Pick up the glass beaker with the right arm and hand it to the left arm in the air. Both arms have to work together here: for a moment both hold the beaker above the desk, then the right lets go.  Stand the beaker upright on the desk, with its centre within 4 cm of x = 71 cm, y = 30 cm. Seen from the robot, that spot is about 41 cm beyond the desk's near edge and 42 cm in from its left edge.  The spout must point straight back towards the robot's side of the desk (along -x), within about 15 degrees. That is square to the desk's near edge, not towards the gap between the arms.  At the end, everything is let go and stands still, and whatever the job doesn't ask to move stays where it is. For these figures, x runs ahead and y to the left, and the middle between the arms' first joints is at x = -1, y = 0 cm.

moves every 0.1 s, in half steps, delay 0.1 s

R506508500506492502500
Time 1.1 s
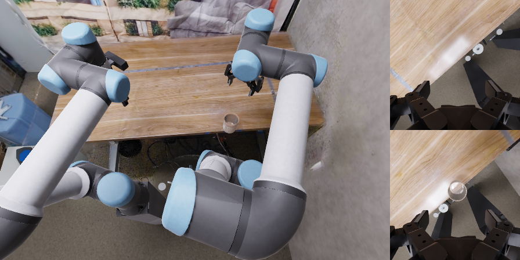C563 R541662382499600500580501440085 L420665373501600498580498440085

R510516501510484505500
R522536502521466512500
R530552502531454516500
R540570501542436523500
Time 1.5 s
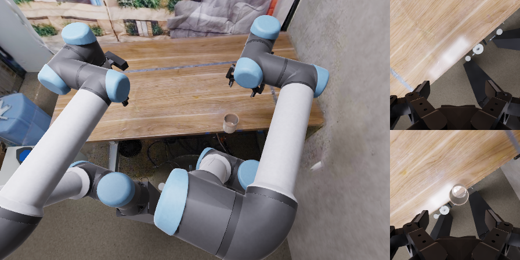C563 R545668383492599512589512457085 L420665373501600498580498440085

R542574501544432525500
R530554500531450518500
R528554500531452516500
R514538499521468512500
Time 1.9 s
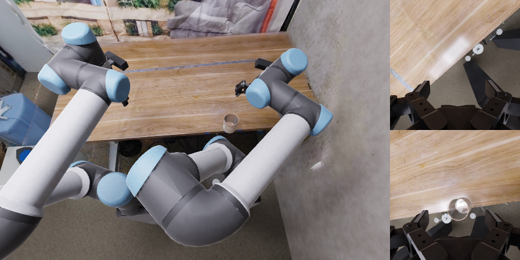C563 R551678383473592527595529495085 L420665373501600498580498440085

R524556500533452518500
R514538501521468514500
R526562500533448518500
R526570498537442521500
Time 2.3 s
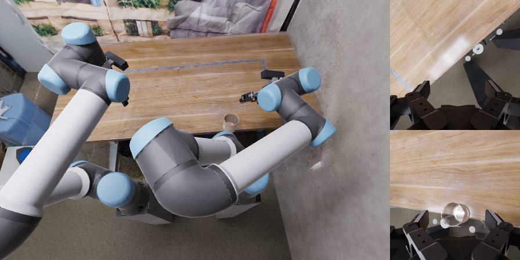C563 R555686384457584534590536525085 L420665373501600498580498440085

R522562498533450520500
R518562497535448520500
R518574497541438523500
R520598495554420530500
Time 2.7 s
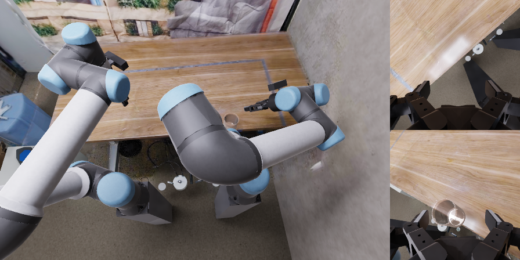C563 R560699383434568532567535565085 L420665373501600498580498440085

R516598495552420530500
R502592494548424527500
R492588495546428525500
R478570494539440523500
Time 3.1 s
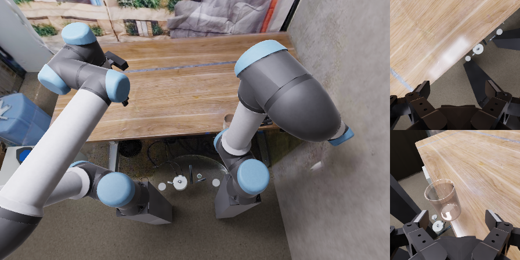C563 R561716383412547512521516596085 L420665373501600498580498440085

R474556494533450520500
R476532494521468514500
R482520497514480507500
R490508497504492502500
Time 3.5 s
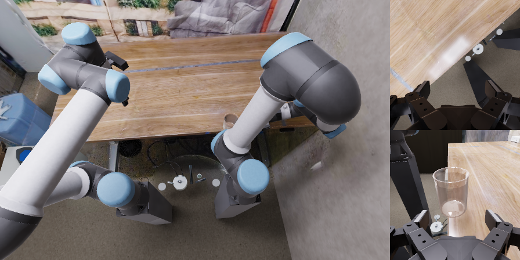C563 R558723382408538497497500600085 L420665373501600498580498440085

R496504498
hold
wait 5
R478506494
R459514491
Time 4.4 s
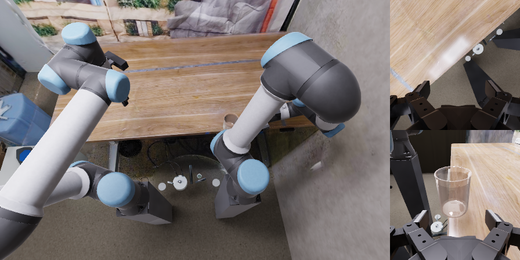C563 R557724382407538495495500600085 L420665373501600498580498440085

R433524489
R420528490
R420528492
R428526495
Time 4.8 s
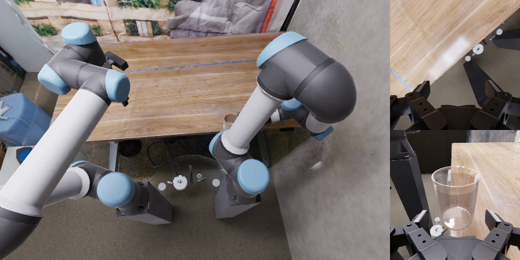C563 R544729380407537495495500600085 L420665373501600498580498440085

R450518497
R466512498
R486504499500500500460
R492502501500500500460
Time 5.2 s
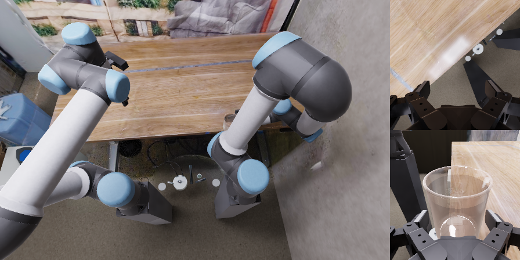C563 R537732379407538495495500600082 L420665373501600498580498440085

R498500500500500500460
R498500500500500500460
R498500500500500500460
R498500500500500500460
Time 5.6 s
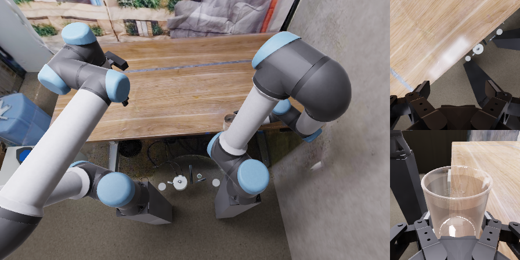C563 R537732379407538495495500600065 L420665373501600498580498440085

R496490502500500500460 L505502508500496500500
R494480504 L513504515500494500500
R475462514 L528508534500486500500
R460452523 L539510547500482500500
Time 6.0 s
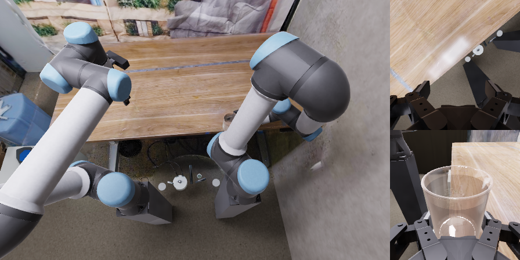C563 R535729380407537495495500600065 L422665376501600498582498443085

R429448539500498500490 L554516566500474500500
R412452550 L561518572500470500500
R389458562500496500490 L567522581502468500500
R381464568 L567522581502468502500
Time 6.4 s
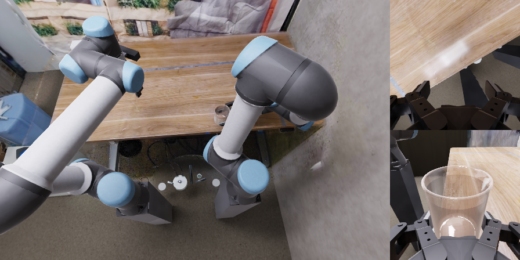C563 R520720388407537494493500600065 L432669388501600499591498459085

R373470571502496500490 L567526581502468502500
R371474573502496500490 L567526581500466500500
R371478573 L567528581500466500500
R369480573500496500490 L567530581500466500500
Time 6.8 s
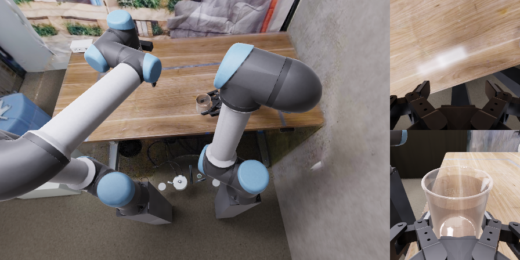C563 R496715401408537491491500600065 L444674403501600499598499480085

R371484571 L565536579500468502500
R371486571500496500490 L563538577500468500500
R381490564 L555542568500470500500
R390490560500496500490 L550544560502472500500
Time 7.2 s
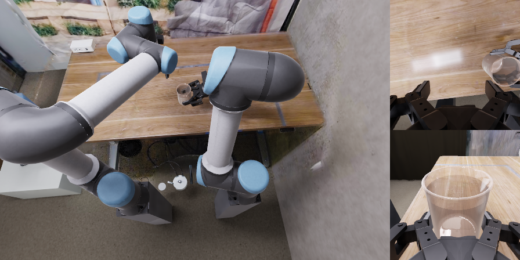C563 R473713414408537489488500599065 L455680417501600499600499500085

R412492548 L535544543502478502500
R427494539 L526542530500482500500
R454496523 L513532515500490500500
R469496516 L508522507500494500500
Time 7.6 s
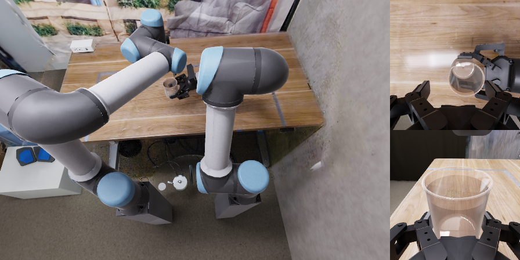C563 R459712422408538488487500599065 L460688423500600500599500512085

R487496507 L502510502
R494498504 L502506500
L500504500
hold
